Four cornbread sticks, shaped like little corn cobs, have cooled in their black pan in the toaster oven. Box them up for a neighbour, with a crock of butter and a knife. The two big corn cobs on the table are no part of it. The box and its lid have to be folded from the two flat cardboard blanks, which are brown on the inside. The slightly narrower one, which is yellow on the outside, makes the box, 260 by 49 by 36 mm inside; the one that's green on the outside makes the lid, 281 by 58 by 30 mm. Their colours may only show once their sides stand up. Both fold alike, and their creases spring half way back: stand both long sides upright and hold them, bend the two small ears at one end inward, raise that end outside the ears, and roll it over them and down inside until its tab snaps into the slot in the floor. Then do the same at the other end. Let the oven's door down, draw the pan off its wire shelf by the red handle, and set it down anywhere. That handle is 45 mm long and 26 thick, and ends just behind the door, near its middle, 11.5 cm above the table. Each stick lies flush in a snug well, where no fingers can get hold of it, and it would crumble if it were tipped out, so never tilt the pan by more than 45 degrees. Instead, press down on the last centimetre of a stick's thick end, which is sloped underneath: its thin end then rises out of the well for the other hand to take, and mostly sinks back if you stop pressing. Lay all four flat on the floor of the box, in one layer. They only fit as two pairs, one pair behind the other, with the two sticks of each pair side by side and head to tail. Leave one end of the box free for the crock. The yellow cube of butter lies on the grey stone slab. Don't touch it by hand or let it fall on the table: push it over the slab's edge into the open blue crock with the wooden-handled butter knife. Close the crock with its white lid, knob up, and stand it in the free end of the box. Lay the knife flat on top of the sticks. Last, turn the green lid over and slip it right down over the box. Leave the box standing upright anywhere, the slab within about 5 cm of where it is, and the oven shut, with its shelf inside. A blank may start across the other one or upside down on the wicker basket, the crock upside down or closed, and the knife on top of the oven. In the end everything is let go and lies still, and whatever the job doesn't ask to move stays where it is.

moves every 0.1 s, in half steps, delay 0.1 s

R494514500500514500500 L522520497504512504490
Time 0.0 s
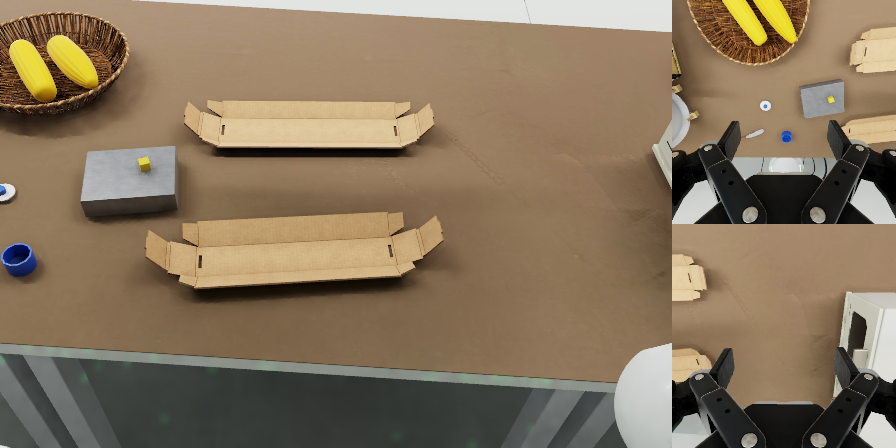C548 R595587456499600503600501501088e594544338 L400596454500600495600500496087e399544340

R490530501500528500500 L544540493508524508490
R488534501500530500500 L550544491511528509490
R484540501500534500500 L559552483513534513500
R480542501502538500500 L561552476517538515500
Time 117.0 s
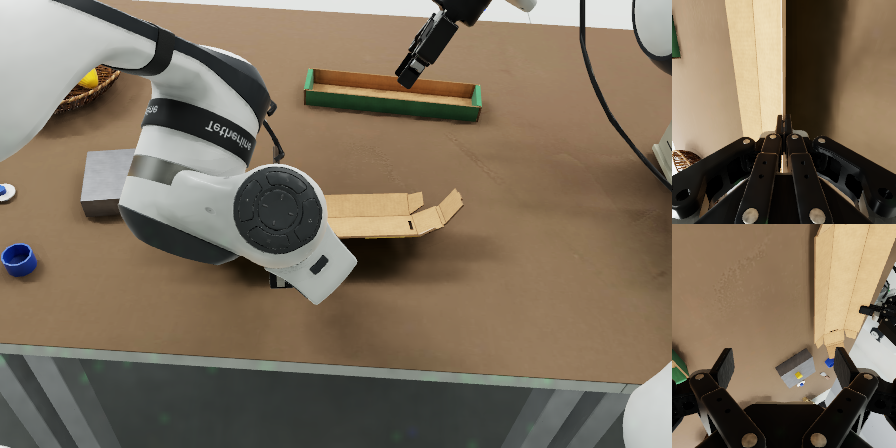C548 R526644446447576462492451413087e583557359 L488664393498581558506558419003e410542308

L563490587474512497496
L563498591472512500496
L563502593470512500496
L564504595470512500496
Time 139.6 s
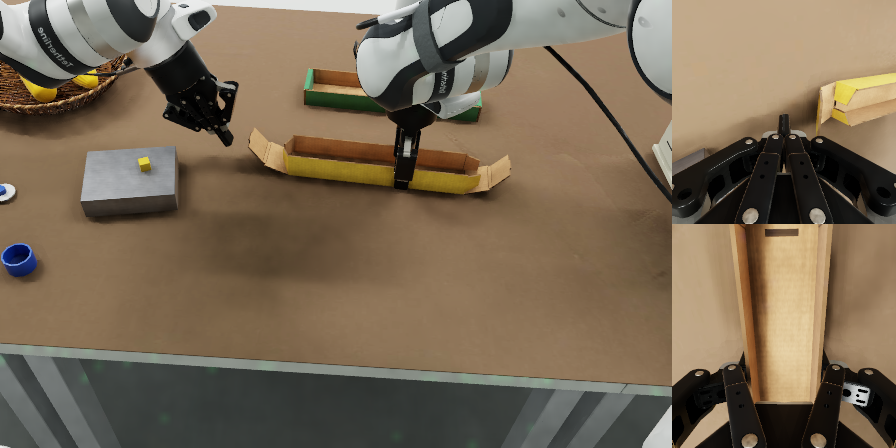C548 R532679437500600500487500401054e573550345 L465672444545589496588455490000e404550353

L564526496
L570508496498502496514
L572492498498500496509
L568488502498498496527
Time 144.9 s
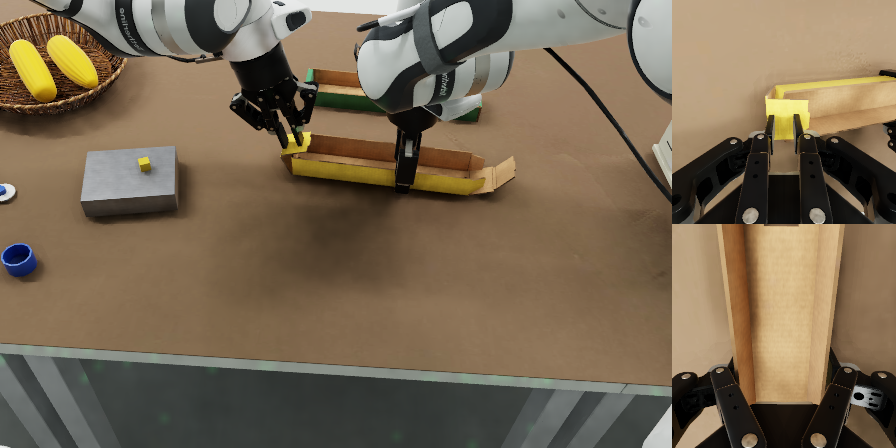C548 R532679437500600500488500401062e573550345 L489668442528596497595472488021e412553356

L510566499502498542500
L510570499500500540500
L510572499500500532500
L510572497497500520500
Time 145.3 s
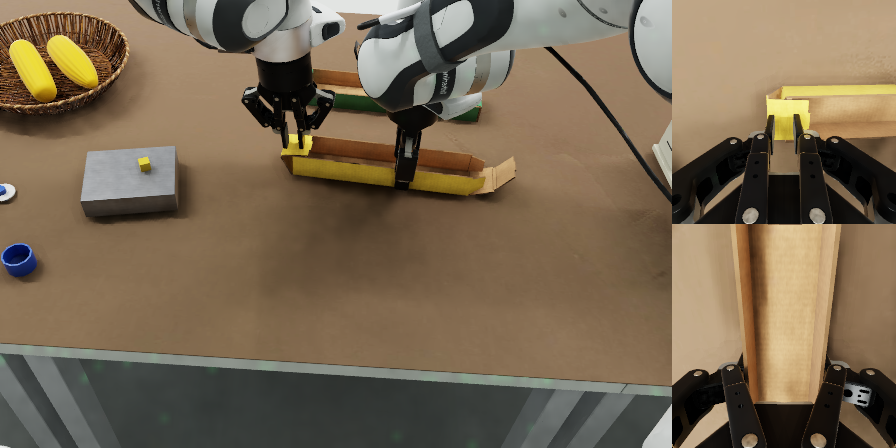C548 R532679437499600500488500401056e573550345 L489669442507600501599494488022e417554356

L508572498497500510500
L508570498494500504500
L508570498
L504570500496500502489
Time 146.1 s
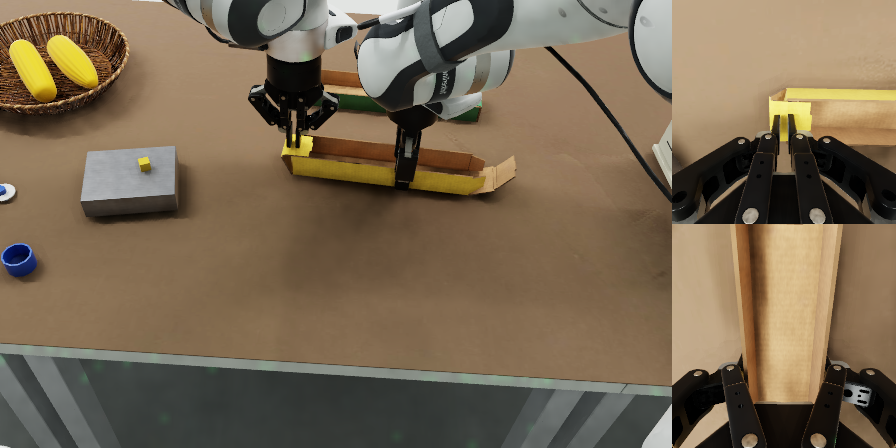C548 R532679437499600500488500401056e573550345 L489669443499600502599501488005e420556357

L494564492496502506500e519520521
L494564492496502504500e519520519
L494562492494502504500
L494562492494502502500
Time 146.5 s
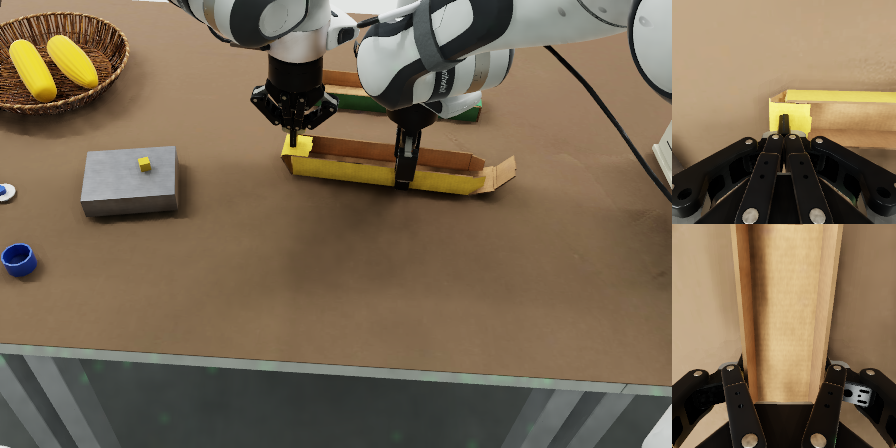C548 R532679437500600499488499401056e573550345 L489669443498600503599502488000e420556357

L494564492494502502500
L494564492
L494564492
L494564492
L494562492
L494564492
L494564492
L494564492
L494564492
L494564492
R500500500 L500500500500500500500
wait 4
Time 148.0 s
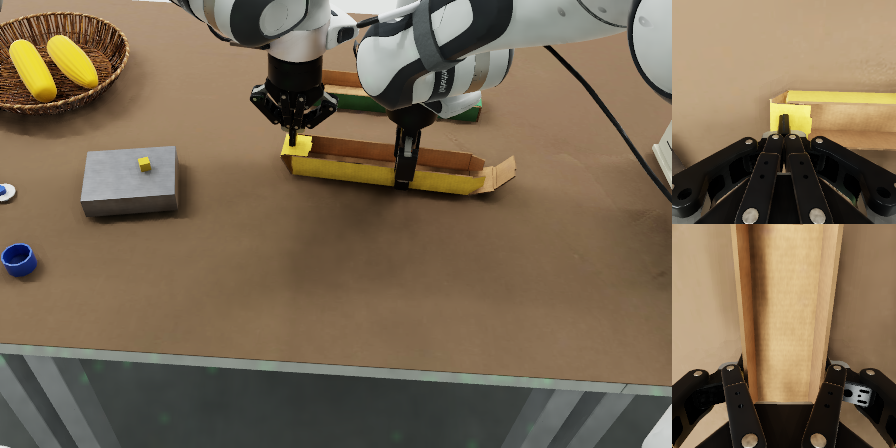C548 R532679437500600499488499401056e573550345 L489669443498600503599503489000e420556357

L504502496
L504502496
L504502496
L502502496
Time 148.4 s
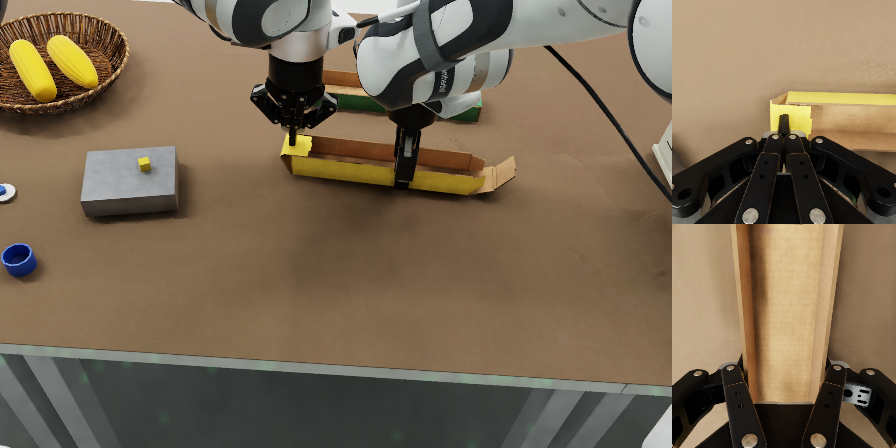C548 R532679437500600499488499401056e573550345 L489669444497600503599504488000e421556357

L502502496
L502502496
L502502496
R500500500500500500492 L502486496
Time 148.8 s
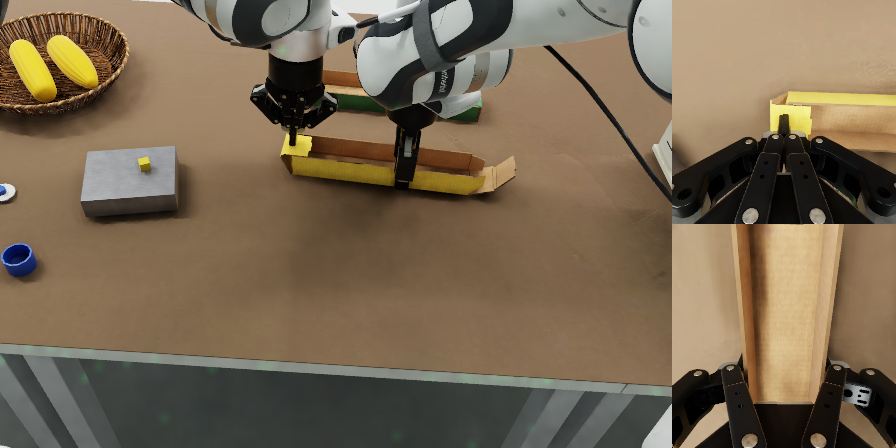C548 R532679437500600499488499401056e573550345 L489669444497600503599503489000e421556357

R500500500500500500492 L502470496
R500500500500500500492 L502470496
R500500500500500500494 L498458496497504490514
R500500500500500500494 L494450496497504482507
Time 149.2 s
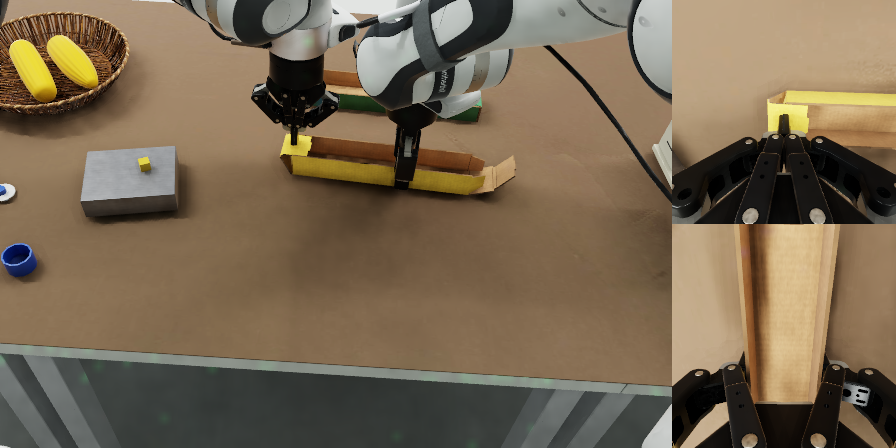C548 R532679437500600500488500401054e573550345 L490668443498600502599502489000e421556357

R500500500500500500494 L490454499497504482506
L484460499499504474505
L482472495498504466510
L481480491497504456521
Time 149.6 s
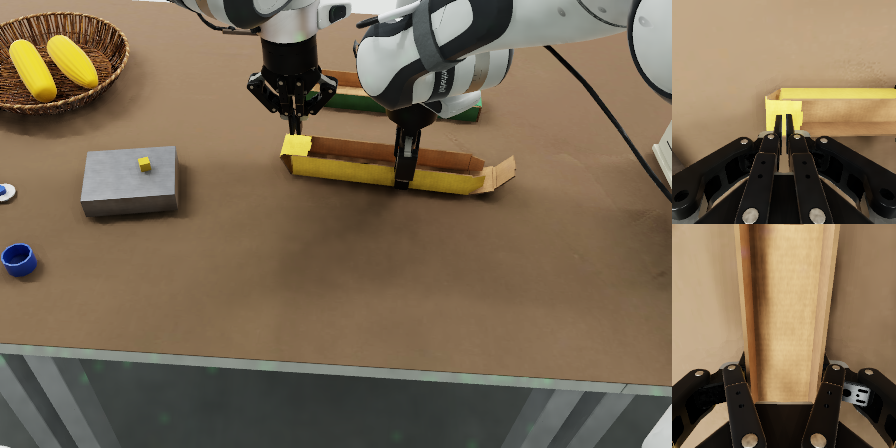C548 R532679437500600500488500401054e573550345 L490664444509600499599491489011e418554356

L477486491497504454511
L475488491497504452521
L477488491499504452511
L479488489499504452521
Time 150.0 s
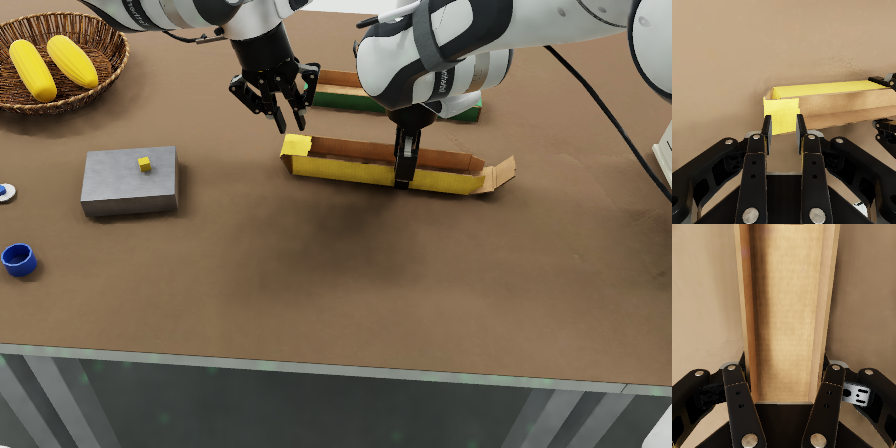C548 R532679437500600500488500401054e573550345 L489663444533594494594467489033e413552355

L481488489499504454511
L481488489499504454521
L483488491499504454511
L487488491500504468510
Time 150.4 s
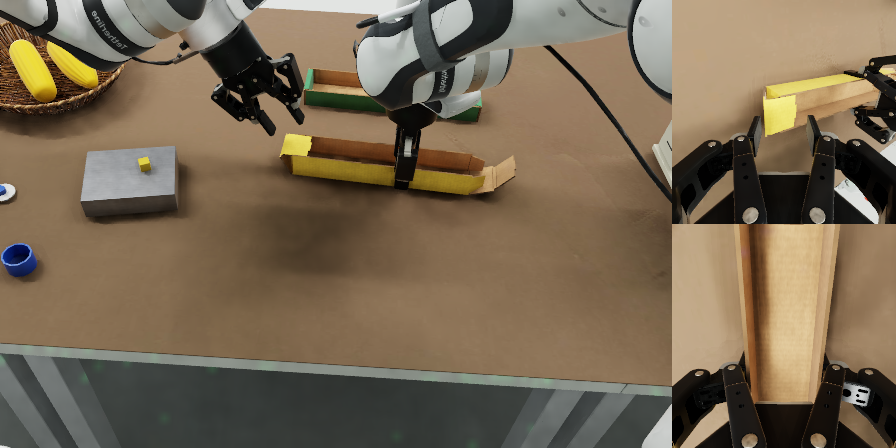C548 R532679437500600500488500401054e573550345 L487663444555583491582444490054e409552355

L491490488501504482500
L497492490502504494500
L505492488
L503492488
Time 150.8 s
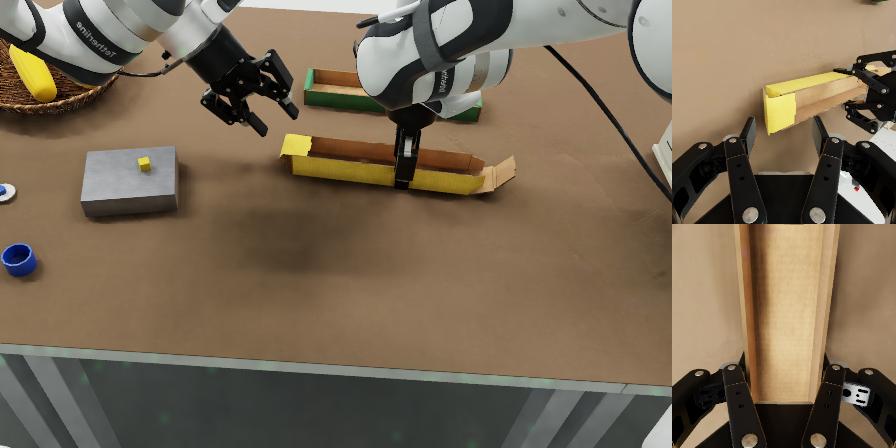C548 R532679437500600500488500401054e573550345 L485662444563577490576436490060e406552356

L501492490
L498494492
L496494492
L496494494
L496494494
L496494494
L496494492
L496494492
L496494492
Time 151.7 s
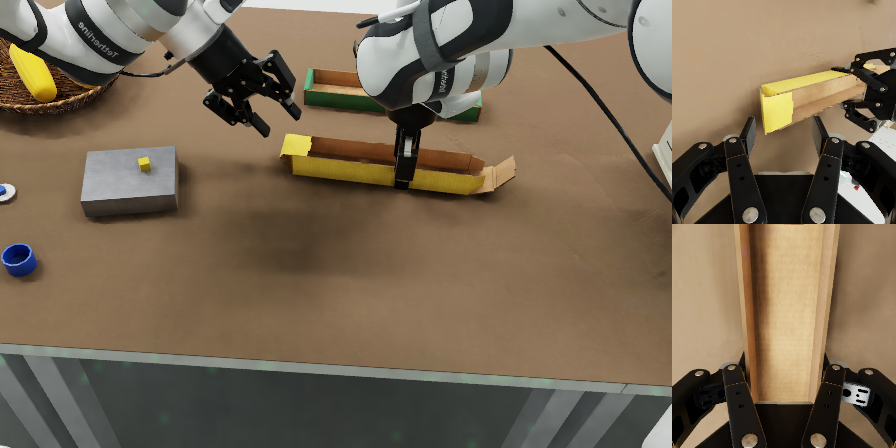C548 R532679437500600500488500401054e573550345 L486662444563577490576436489060e406552356

L496494492
L496494492
L496496494
L496496494
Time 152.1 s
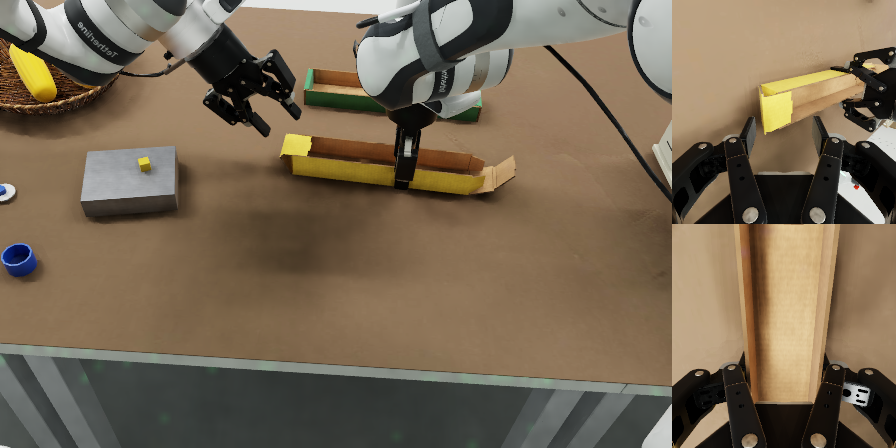C548 R532679437500600500488500401054e573550345 L486662444564576490576435489060e406552356

L496496494
L498496494
L498496496
L500512496
L502526496
L506540496
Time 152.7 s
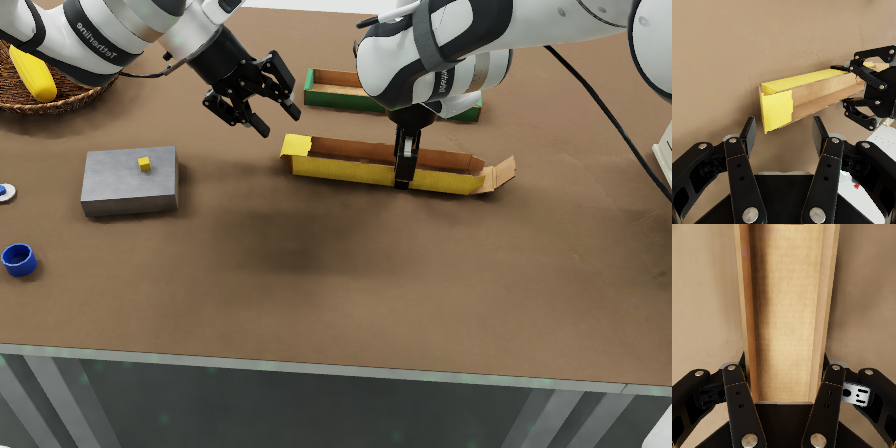C548 R532679437500600500488500401054e573550345 L486662443564576490575435489060e406552356

L510552499
L518552505
L527548508
L535534508
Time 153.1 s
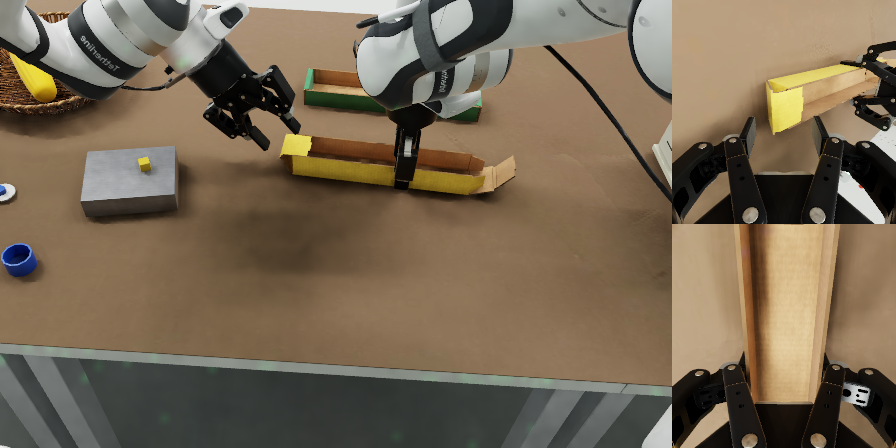C548 R532679437500600500488500401054e573550345 L486667441563576488576436489060e406553357

L541520508
L543510510
L541504512
L539502514
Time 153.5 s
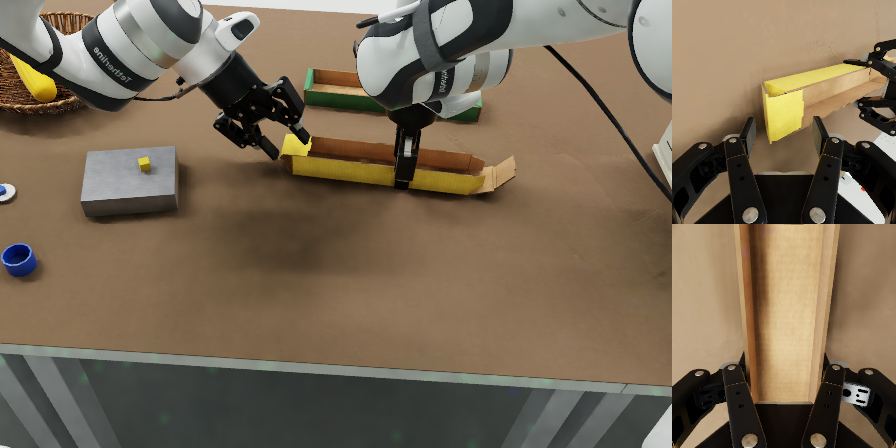C548 R532679437500600500488500401054e573550345 L490670440563577488576436488060e407554359

L539502516
L539500518
L541500518
L529504518500494500487
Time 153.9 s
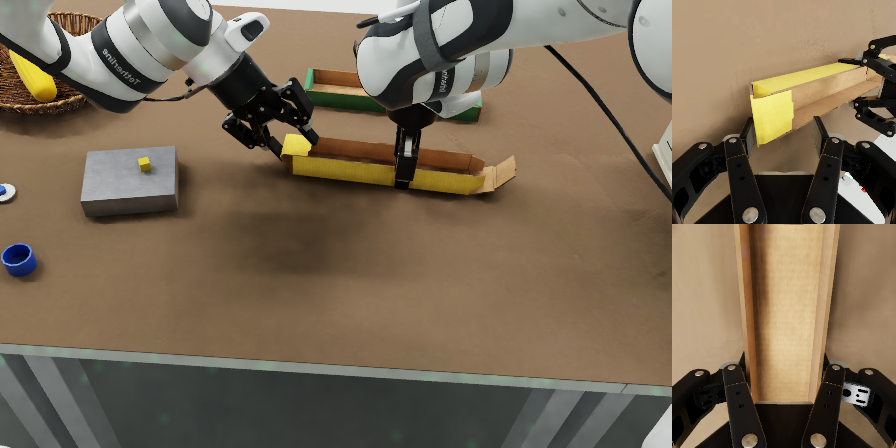C548 R532679437500600500488500401054e573550345 L493670439563577489576436487060e408554359

L523506519500496498487
L521506517500496498487
R492500496 L521506513500498498486
R494500496 L515506515500498498486
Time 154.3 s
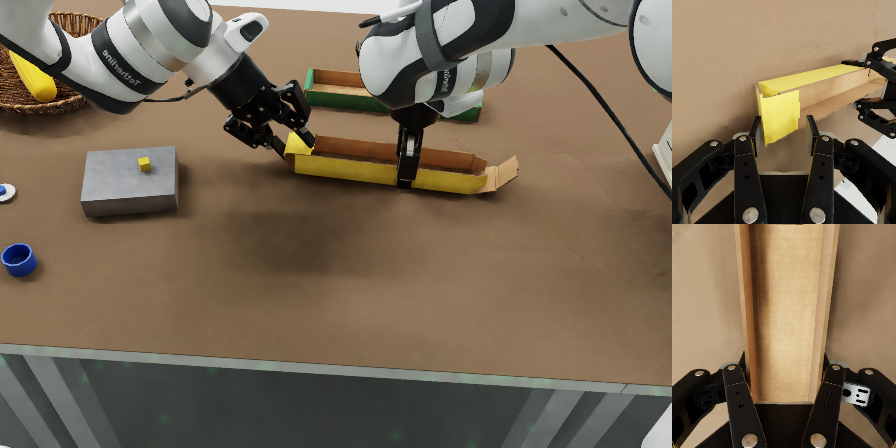C548 R533679437500600500488500401054e573550346 L492670440563577489576436487047e408554359

R492500496 L515506515500498498488
R492500494 L521506511503500510493
R492500494 L523506511505500522494
R492500494 L521508511506500534494
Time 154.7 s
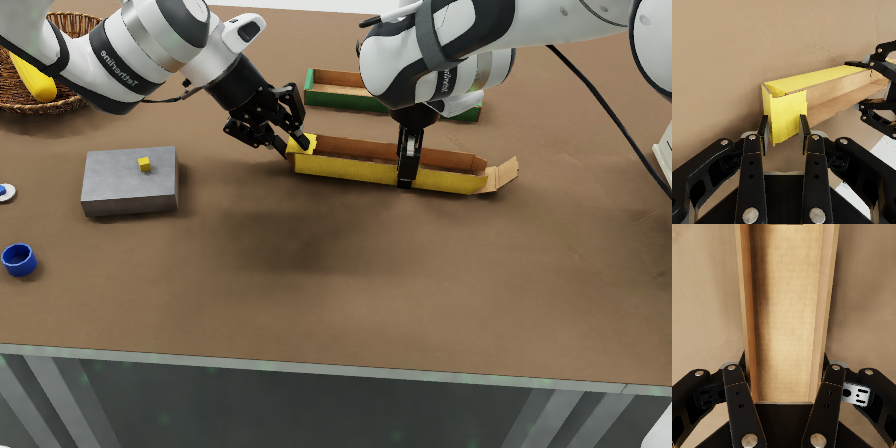C548 R533679437500600500488500401054e573550346 L491671441562578490577437488031e408554359

R492500494 L523504511506498540500
R492500494 L523502511506496530500
R492500494 L521500511505496518500
R492500494 L519500511505496510500
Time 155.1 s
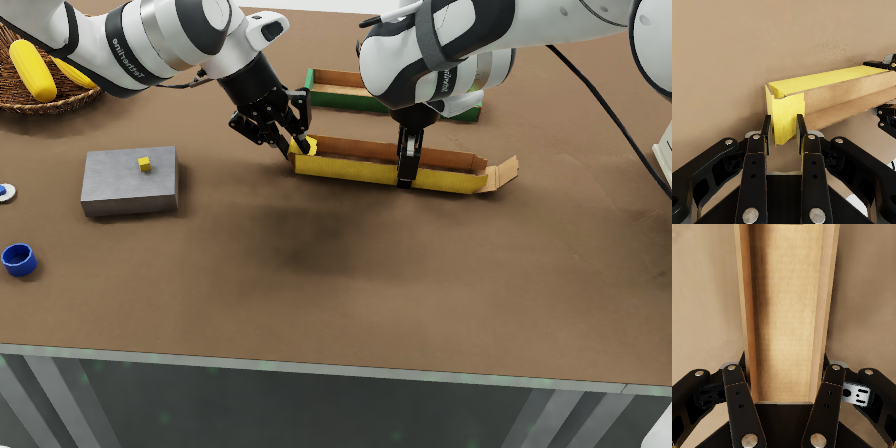C548 R533679437500600500488500401054e573550346 L491672440549587490585450486028e411554358

R492500494 L519500511504496506500
R492500494 L519500511504496506500
R492500494 L519500511502496504500
R492500494 L519500511502496504500
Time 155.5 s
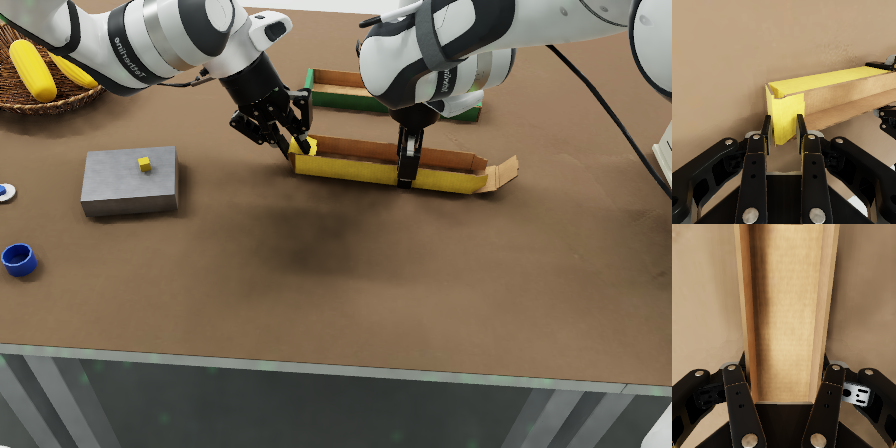C548 R533679437500600500488500401054e573550346 L491672440548587491586451486028e411554358

R492500494 L519500511
R492500494 L519500511
R492500494 L519500511
R492500494 L519500511
R492500494 L519498511
R492500494 L517498511
R492500494 L517498511
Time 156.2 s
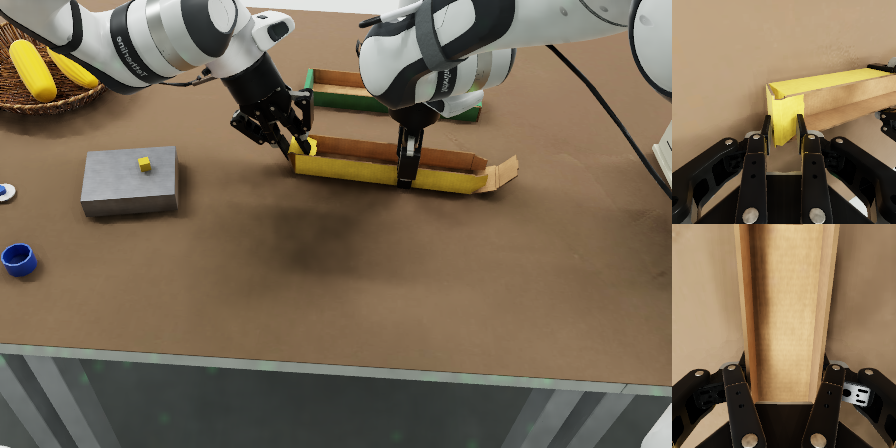C548 R533679437500600500488500401054e573550346 L492672441547588491587453487028e412554358

R492500494 L517498511
R492500494 L517498511
R492500494 L517496511501500490500
R492500494 L519492513501500478500
R492500494 L519490513498500468500
R492500494 L519488513498500462500
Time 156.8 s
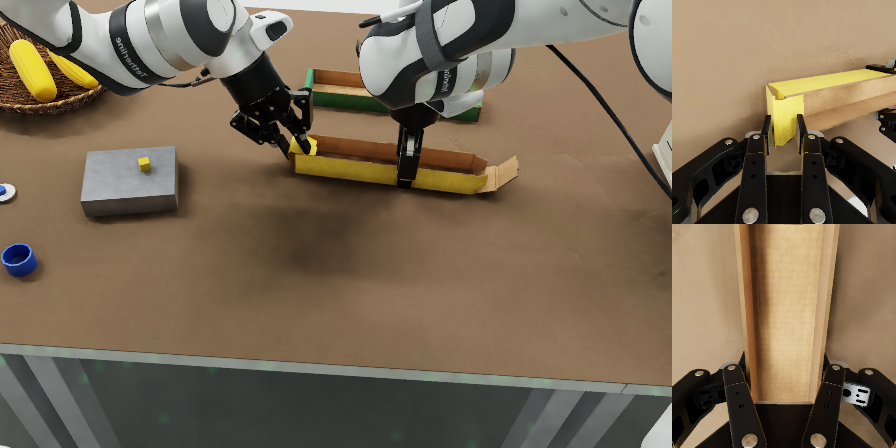C548 R533679437500600500487500401054e573550346 L491672441549587491586450488028e412554358

R492500494 L521488513498502458500
R494500494 L521486511496502458500
R494500496 L525486509498502466500
R494500496 L528488506499502476500
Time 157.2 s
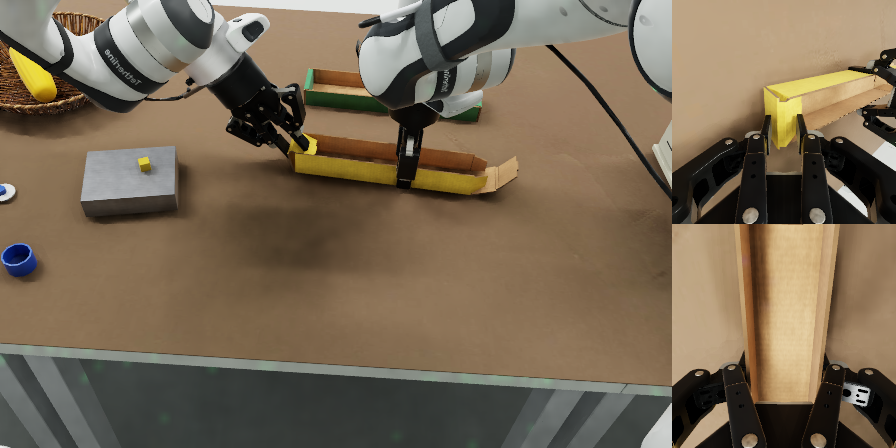C548 R533679437500600500487500401054e573550346 L491672442563577490577437489028e409555360

R494500496 L532488504499502484500
R494500496 L534488502499502488500
R494500496 L534488502499502490500
R494500496 L534488502499502490500
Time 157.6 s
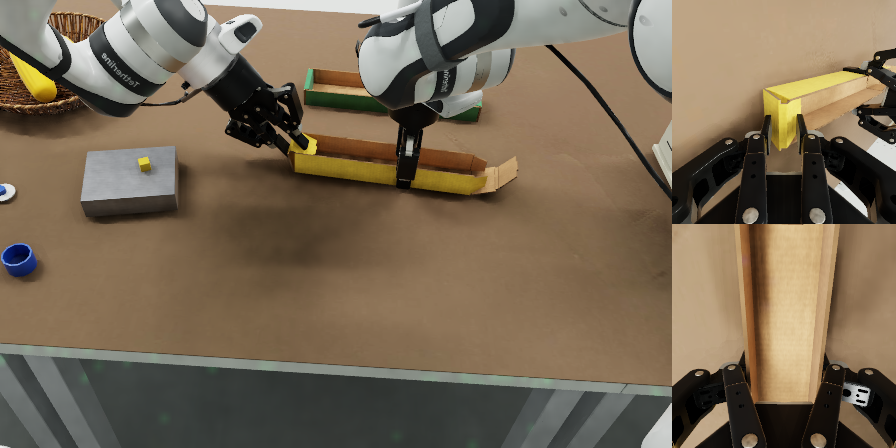C548 R533679437500600500487500401054e573550346 L491672442565575490574434490028e408556361

R494500496 L534488502499502490500
R494500496 L534488502499502490500
R494500496 L534488502499502490500
R494500496 L534488502499502490500
R494500496 L534488502499502490500
R494500496 L534488502499502490500
R494500496 L534488502499502490500
R494500496 L534488502499502490500
R494500496 L534488502499502490500
R494500496 L534488502499502490500
R494500496 L534488502499502490500
R494500496 L534488502499502490500
R494500496 L534488502499502490500
R494500496 L532490502502502500500
R494500496 L530492502503502510500
R494500496 L530494502505502522500
R494500496 L528496502506502530500
R494500496 L524498503508500534494
R494500496 L522498503508500534493
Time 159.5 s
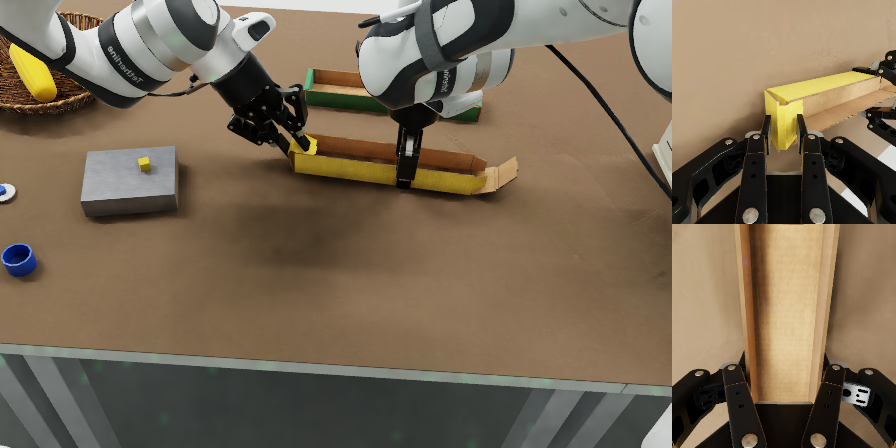C548 R533679437500600500487500401054e573550346 L492672442556582490581443487028e409555361

R494500496 L520500503508498534494
R494500496 L520500503506500534500
R494500496 L520500503506500534500
R494500496 L518502503506500534500
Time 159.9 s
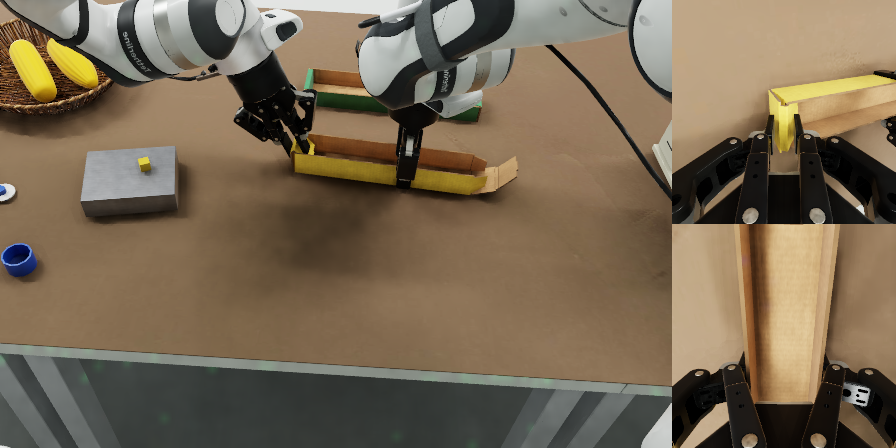C548 R533679437500600500487500401054e573550346 L492673442540592493590460486022e414555358

R494500496 L516504503506500534500
R494500496 L516504503504500534500
R494500496 L514506503504500534500
R496500496 L516508503504498536500
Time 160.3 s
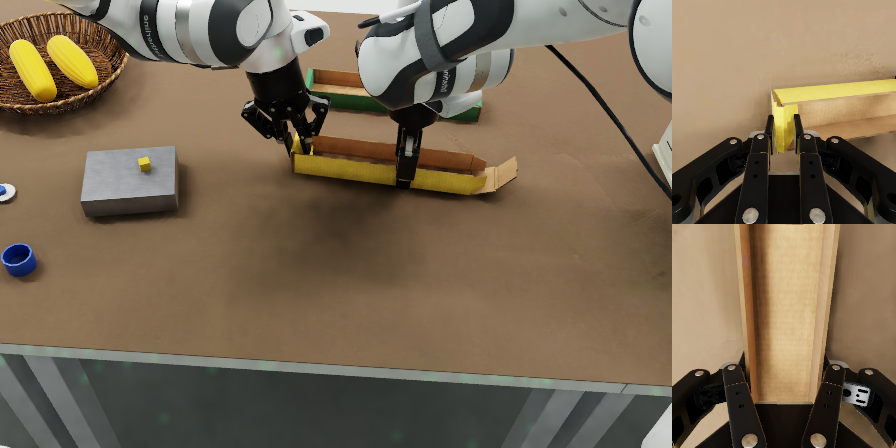C548 R532679437500600500487500401054e573550346 L491674442522597497596477484022e418555357

L518510505504498536500
L520512507504498536500
L521512509501500524500
L521512509501500514500
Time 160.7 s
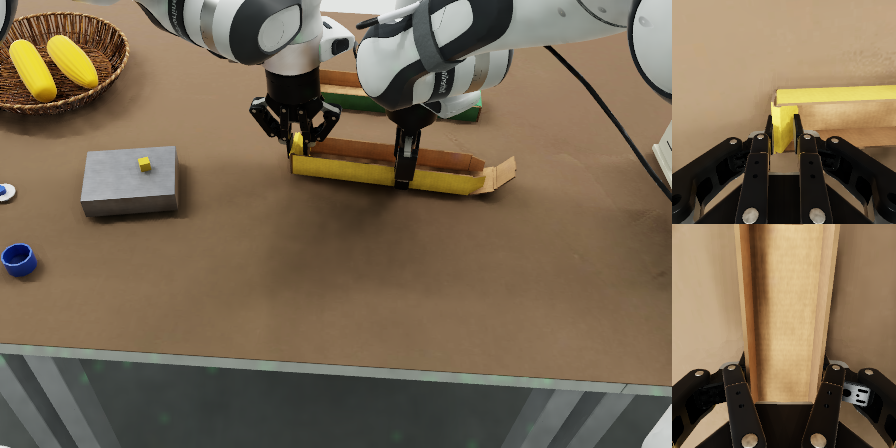C548 R532679437500600500487500401054e573550345 L491674442504600500599496484022e422556357

L521510509
L521510509
L523510509
L523510509
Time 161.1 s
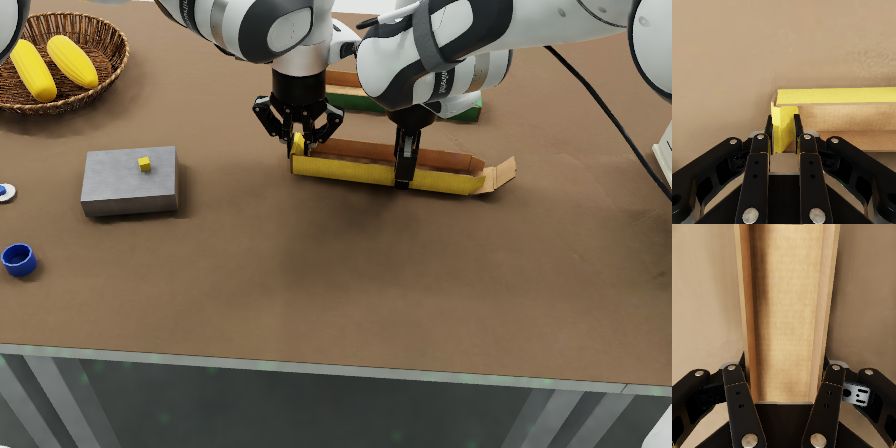C548 R532679437500600500488500401054e573550345 L491674442500600500599500484022e424557357

L523510509
L523510509
L523510509
L523510509
L523510509
L523510509
L523510509
L523510509
L523510509
R500500500500500502514 L516516507
L512520507
L512522505
R504500502500500502491 L504526506
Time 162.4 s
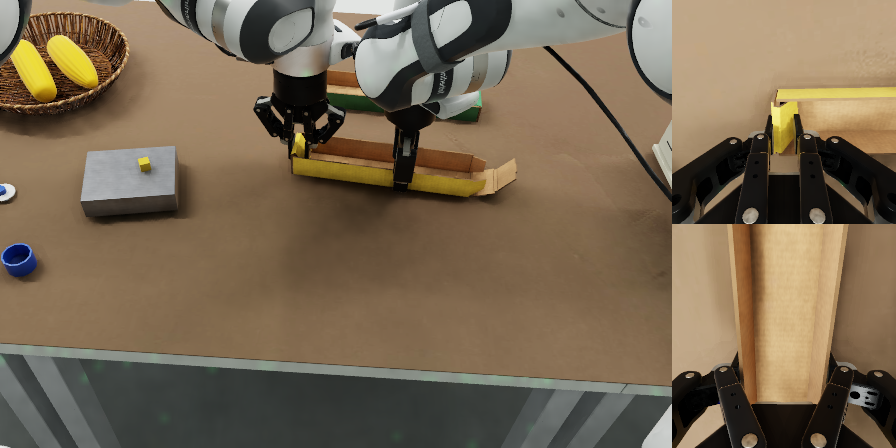C548 R531679436500600499488499401066e573550345 L492675441500600500599500484022e424557357

R514496507500502502487 L494528508
R519496511500504502488 L488528509500496500500
R520500505 L488526509
R520500505 L488522509
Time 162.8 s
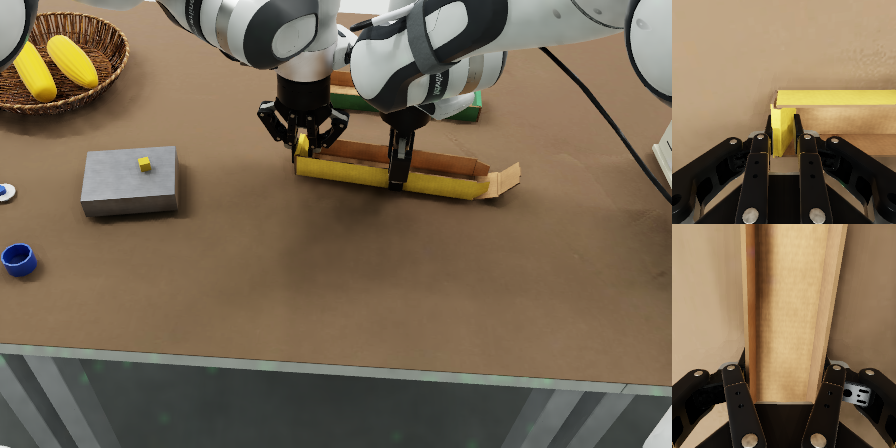C548 R530679436500600500489500401055e573550345 L493676441500600500599500484022e425558358

R520500505 L488516509
R520500505 L488514509
R520500505 L488510507500500502489
R520500505 L486506507500500504489
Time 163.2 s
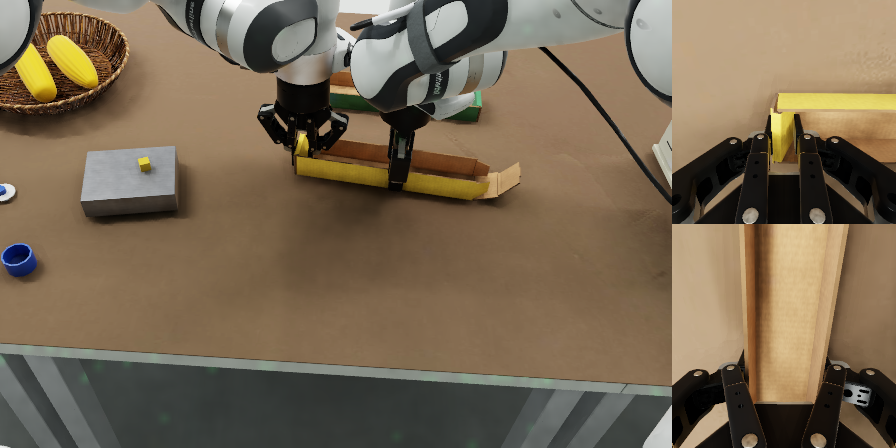C548 R529679436499600500488500401056e573550345 L493678441500600500599500485021e425558359

R520500505 L486502507500500506479
R514500503 L488500505500500508488
R510500501 L488500505500500508489
R510500499 L486500505500500508490
